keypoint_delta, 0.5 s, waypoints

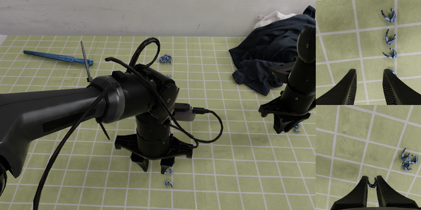R 285 486 381, 0 100 -2, 98 0 21, 12. L -10 485 279, 1 100 0, 99 -1 -16, 29. Camera 525, -1 73 68, 100 1 0

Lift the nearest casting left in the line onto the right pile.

R524499513511501502488501498 L525508485501500500491498497
